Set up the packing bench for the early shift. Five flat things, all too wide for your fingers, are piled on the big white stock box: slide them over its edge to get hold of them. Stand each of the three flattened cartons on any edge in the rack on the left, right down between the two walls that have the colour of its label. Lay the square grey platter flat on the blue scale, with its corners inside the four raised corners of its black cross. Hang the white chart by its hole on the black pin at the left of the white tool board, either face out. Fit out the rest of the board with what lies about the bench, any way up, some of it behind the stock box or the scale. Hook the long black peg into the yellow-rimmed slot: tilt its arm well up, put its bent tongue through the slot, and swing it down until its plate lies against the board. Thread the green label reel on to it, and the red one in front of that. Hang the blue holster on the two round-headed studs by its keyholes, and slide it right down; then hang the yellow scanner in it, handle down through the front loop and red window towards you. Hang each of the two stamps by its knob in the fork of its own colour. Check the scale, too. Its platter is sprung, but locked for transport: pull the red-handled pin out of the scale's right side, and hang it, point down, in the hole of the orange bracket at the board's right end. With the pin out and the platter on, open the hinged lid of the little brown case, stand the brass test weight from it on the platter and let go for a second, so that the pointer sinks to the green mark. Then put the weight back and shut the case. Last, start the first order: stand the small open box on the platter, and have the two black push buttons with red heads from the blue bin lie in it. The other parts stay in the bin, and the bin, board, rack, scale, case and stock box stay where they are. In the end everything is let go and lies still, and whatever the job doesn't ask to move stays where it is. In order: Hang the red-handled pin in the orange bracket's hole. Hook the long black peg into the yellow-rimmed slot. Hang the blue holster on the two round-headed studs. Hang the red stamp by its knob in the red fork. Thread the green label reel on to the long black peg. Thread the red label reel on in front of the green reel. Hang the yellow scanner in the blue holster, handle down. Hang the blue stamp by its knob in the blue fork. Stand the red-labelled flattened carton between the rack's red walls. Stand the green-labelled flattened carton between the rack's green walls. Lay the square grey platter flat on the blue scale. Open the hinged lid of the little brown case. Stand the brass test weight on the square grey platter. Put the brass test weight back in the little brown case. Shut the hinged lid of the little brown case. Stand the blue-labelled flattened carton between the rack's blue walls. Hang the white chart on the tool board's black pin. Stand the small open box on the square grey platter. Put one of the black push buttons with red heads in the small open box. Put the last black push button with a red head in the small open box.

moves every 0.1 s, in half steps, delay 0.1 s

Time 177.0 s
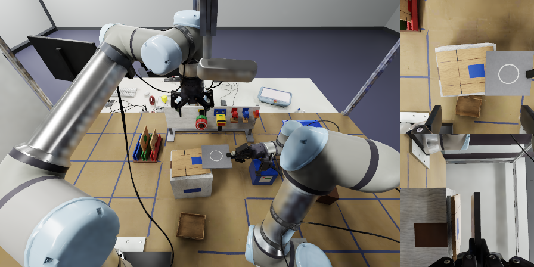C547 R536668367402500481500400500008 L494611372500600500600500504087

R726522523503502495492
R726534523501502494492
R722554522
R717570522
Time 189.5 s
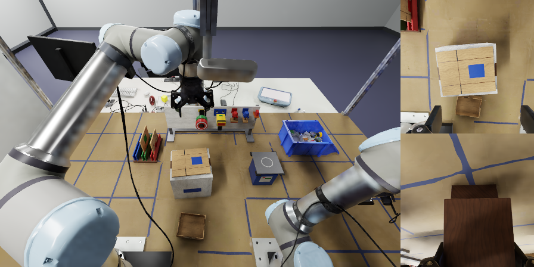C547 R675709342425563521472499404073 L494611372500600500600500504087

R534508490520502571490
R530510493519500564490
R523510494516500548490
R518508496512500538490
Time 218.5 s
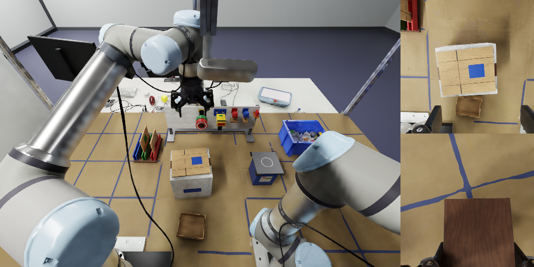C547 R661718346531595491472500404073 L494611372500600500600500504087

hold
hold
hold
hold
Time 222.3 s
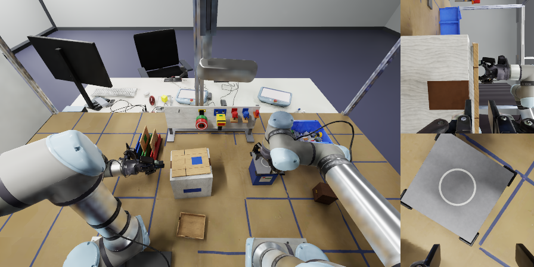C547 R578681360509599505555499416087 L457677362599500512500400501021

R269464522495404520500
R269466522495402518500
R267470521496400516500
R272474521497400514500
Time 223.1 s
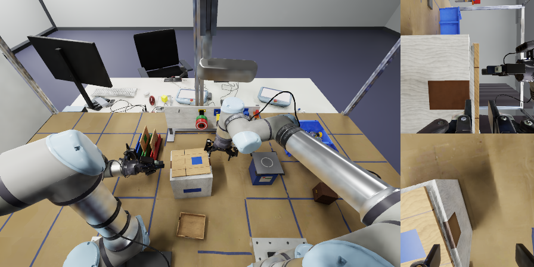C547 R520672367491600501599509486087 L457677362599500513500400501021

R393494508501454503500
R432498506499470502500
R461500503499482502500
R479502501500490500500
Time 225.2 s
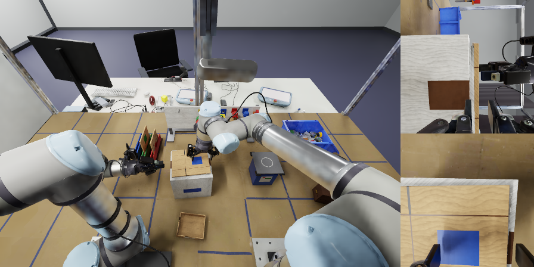C547 R502679368490599499599510511087 L457677362599500512500400501021

R468508493
R461504494
R455498495
R452498494
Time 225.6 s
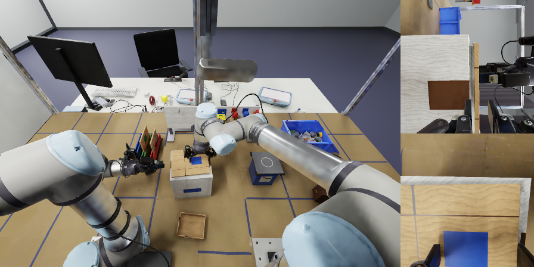C547 R499680367490599499599510511087 L457677362599500512500400501021

R449498494
R462498494
R473500495
R486500497
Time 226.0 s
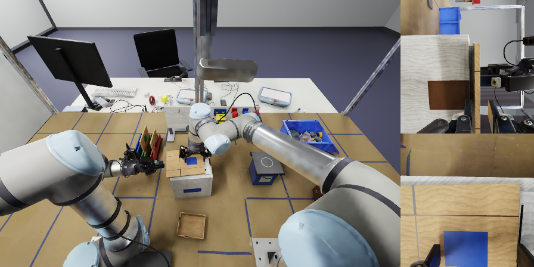C547 R493680367490599499599510511087 L457677362599500512500400501021

R492500498
hold
hold
hold
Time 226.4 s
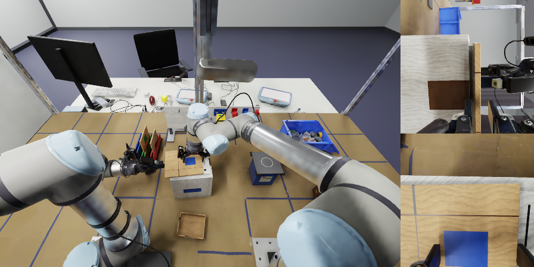C547 R492680366490599499599510511087 L457677362599500512500400501021

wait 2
L503498499
L504498500
L515498501
L523498503
L532498503
L537498503
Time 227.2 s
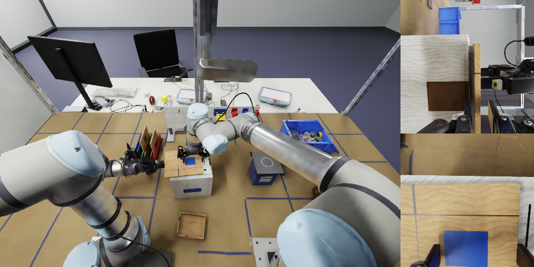C547 R492680366490599499599510511087 L458677362599500512500400501021

L530500502
L521502502
R506494501 L513502500500500500479
R511490501 L506502501500500500479
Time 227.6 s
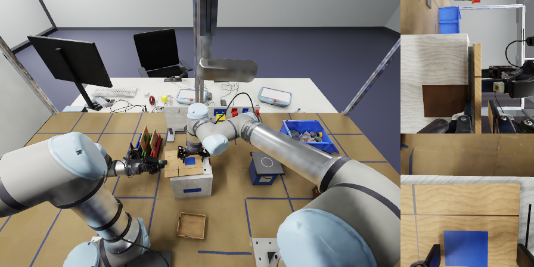C547 R492680366490599499599510511087 L462677363599500512500400501021

R513478502 L503502499500500500479
R511468501
R505424503499500497500 L501502498500500500486
R501384503500500496500 L500502500500502500492
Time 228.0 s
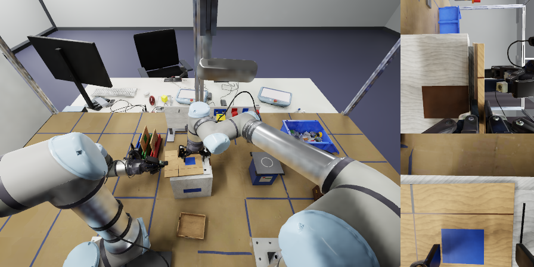C547 R493678366490599499599510511087 L463677363599500512500400501008

R499340502501500494500 L500502500500502500492
R497308501502500492500 L500500500500500500492
R496288500503500490500
R496276500501500489500
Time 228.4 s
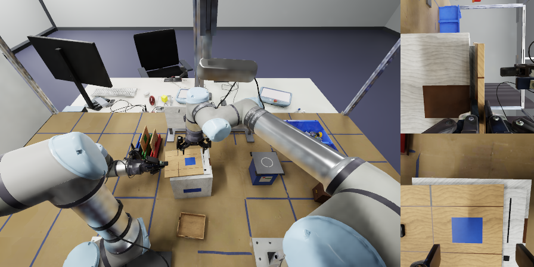C547 R493661367492600499599508511087 L463677363599500512500400501008

R494272499501500489500
R495276497501500489500
R496298498500500491500
R496320498502500492500
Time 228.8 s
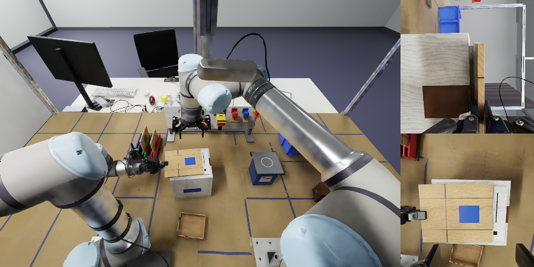C547 R492637367496600499599504511087 L463677363599500512500400501008

R499360497501500494500
R499396497
R499434497
R498462499
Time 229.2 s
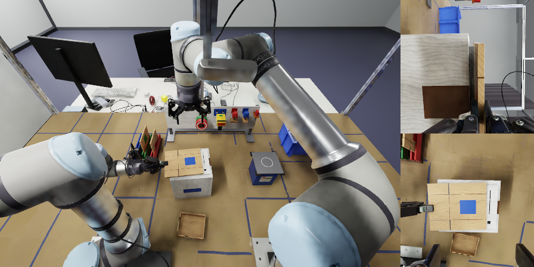C547 R492615367499600500599501511087 L463677363599500513500400501008

R498480499
R500490500
R500496500
hold
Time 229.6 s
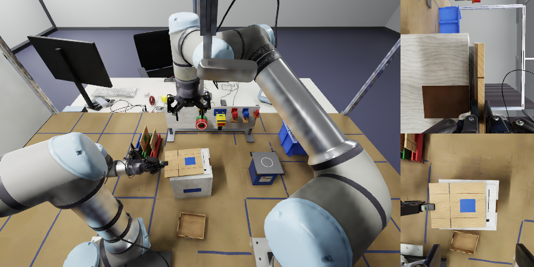C547 R492612367499600500599501511087 L463677363599500513500400501008

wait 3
L496482500
L489464499
L482448504501502503492
L473438509502502505492
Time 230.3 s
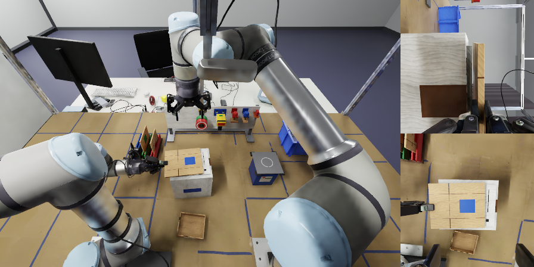C547 R492612367500600500599500511087 L462676363599500512500400501008

L452424528499506515492
L434414545496508525492
L407402569496510543492
L384390587496512556492
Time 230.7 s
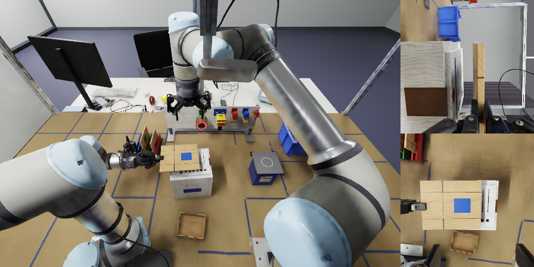C547 R492612367500600500599500511087 L457667365599505510505400502008

L363388603499512573492
L349388612501510583492
L337394619503510596492
L329400624504508603492
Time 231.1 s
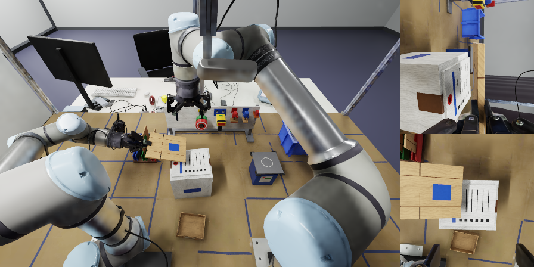C547 R492612367500600500599500511087 L442654377595532504532405502008

L324416631507506611492
L319428637507504615492
L320460647507502620492
L320484656507502624492
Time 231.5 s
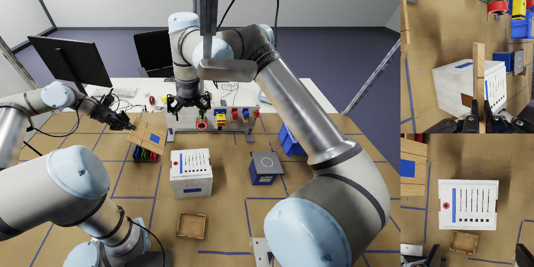C547 R492612367500600500599500511087 L421645392572570501570428498008

L351536658505500619492
L379580659502500611492
L424622645501498590492
L463652631501498574492
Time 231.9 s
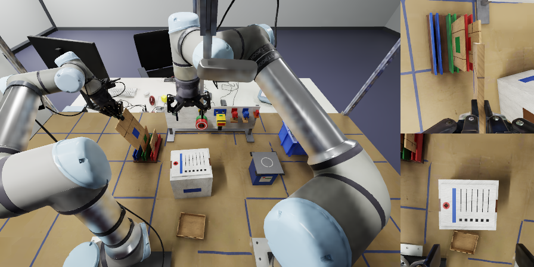C547 R492612367500600500599500511087 L403648409530595501595470496008

L488642604500498554492
L505628579499498538492
L508590551499498524492
L507556530498498513492
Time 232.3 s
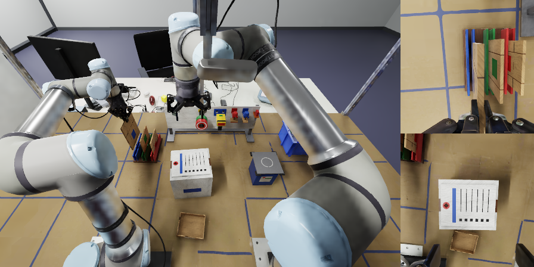C547 R492612367500600500599500511087 L400665423504600501600496497008

L504530515499500506492
L503514508
L501506503
hold
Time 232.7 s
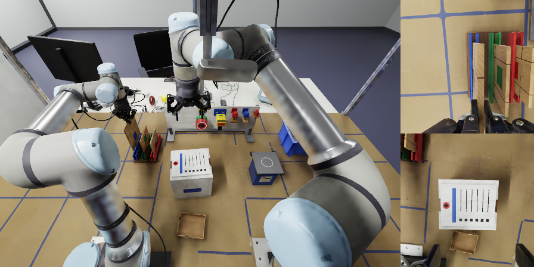C547 R492612367500600500599500511087 L400670425500600500600500497008

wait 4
L500502500
L500506500501498498492
L500510500
L500512500
L498516499
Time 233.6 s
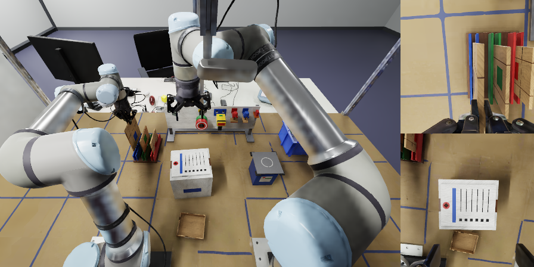C547 R492612367500600500599500511087 L401671426501600500600499497008

L498518499
L498520499
L498522499
L500524500
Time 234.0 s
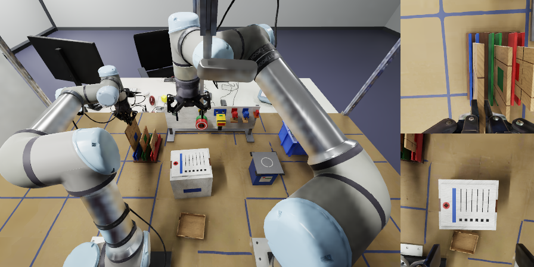C547 R492612367500600500599500511087 L401673425501600500600499498008

L500524500
L500518500
L500512500
L500506500
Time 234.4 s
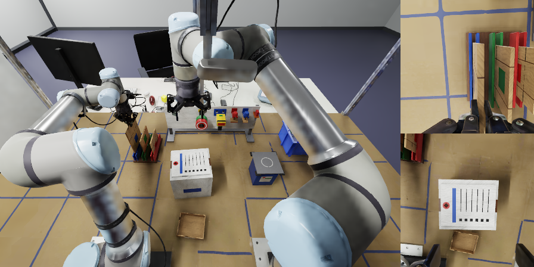C547 R492612367500600500599500511087 L400675425501600500600499498008

L499504502
hold
hold
hold
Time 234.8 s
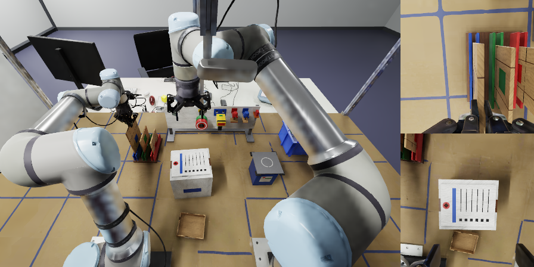C547 R492612367500600500599500511087 L401676426501600500600499498008

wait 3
L500514500
L500532500
L500546500
L501556498
L501556498
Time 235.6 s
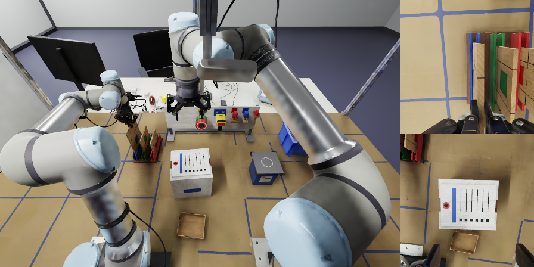C547 R492612367500600500599500511087 L400679426501600501600499498008

L501554498
L501540498
L501528498
L499516497500500500514
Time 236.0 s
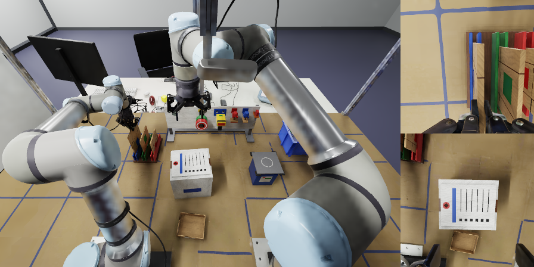C547 R492612367500600500599500511087 L400685426501600501600499498008

L499510497500500500510
L501504498500500500510
L501502498500500500510
L501498498500502500509
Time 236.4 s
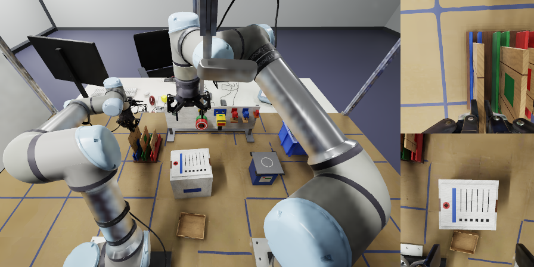C547 R492612367500600500599500511087 L400687426501600501600499498014

hold
hold
hold
hold
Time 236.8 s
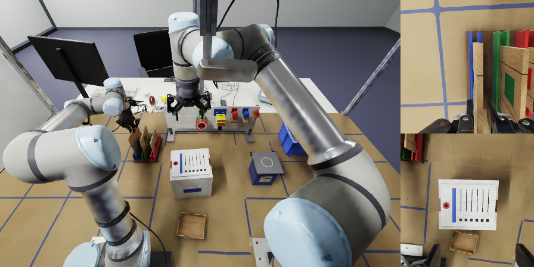C547 R492612367500600500599500511087 L400687425501600500600499497018

hold
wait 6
R504522500 L499478502
R509544500 L500456500
R519592498500502504500 L502426496499498497500
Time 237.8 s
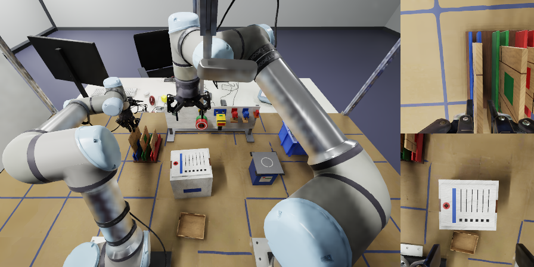C547 R492612367500600500599500511087 L400686425501600501600499497018

R528632498499502506500 L505404494500500496500
R537670498498504508500 L535416466498500472500
R544696498500504509500 L561436441498500452500
R547712497499504511500 L600468405495502421500
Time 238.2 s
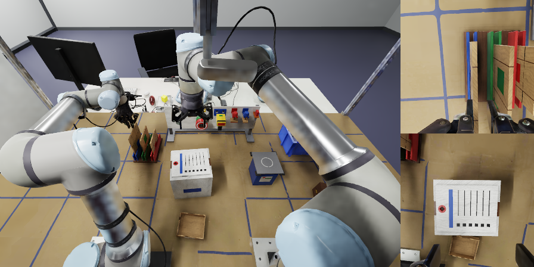C547 R494626368498600500599502510087 L402676424505600500600495497018

R549722496499504511500 L629492377493504398500
R547720495499504511500 L650508358492504382500
R547716495499502511500 L662514349493504371500
R541678494498502508500 L666514344493502367500
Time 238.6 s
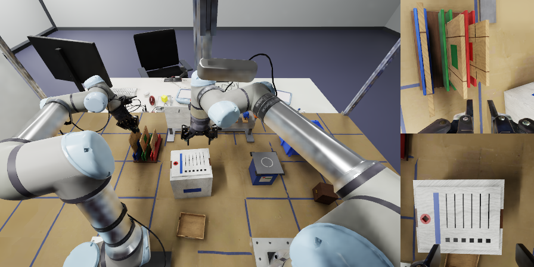C547 R500652368493600499599507509087 L416675410542591496591458496018

R532642494499502506500 L667514342493500364500
R522594496 L663512347493500367500
R513556496 L658512351492498370500
R508530497 L637510370493498385500
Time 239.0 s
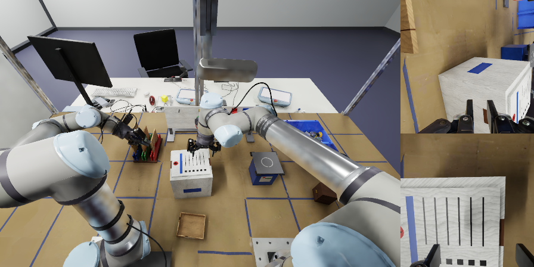C547 R504670367490600499599510508087 L436677391584554492554416497018

R504516497 L620510386493498398500
R503508499 L591508414495496421500
R501504498 L566506435496498442500
L543504459497498462500
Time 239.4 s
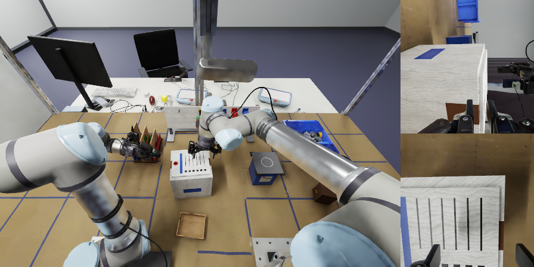C547 R505673367490599499599510507087 L452679376599513490513401499018

L525502477497498479500
L513502487497500487500
L506502492
L504502496
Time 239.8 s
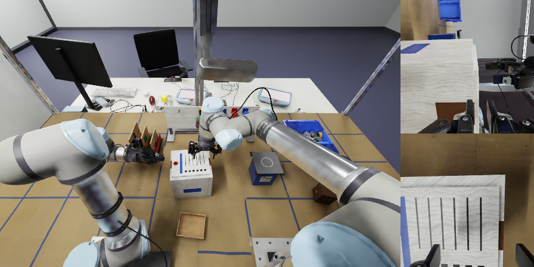C547 R505673367490599499599510507087 L456679373600501491501400500018

hold
hold
hold
hold
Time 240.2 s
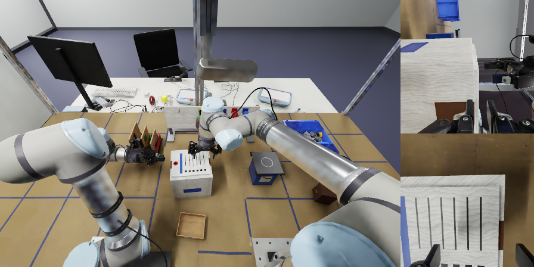C547 R505673367490599499599510507087 L456679372600499491500400500018

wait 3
R497514501
R496528500
R491544500
R490558497
R490552497
